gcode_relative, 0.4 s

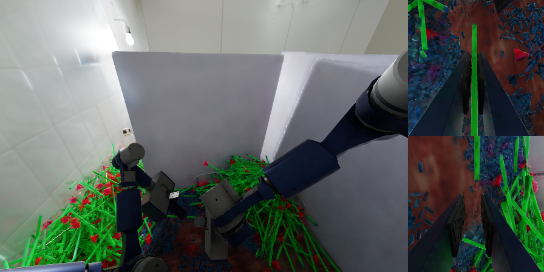R 409 3 73, 54 19 -82, 84 -1 54, 17. L 432 97 67, -7 -58 -81, -99 -4 11, 5. Base. Camera 111 0 596, 87 3 -49, 2 -100 -1

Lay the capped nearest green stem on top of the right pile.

T1 G91 G1 X-15.0 Y-12.2 Z12.2 A4.4 B1.6 C4.7 S16.9
T2 G91 G1 X0.0 Y0.0 Z0.0 A0.0 B0.0 C0.0 S0.0
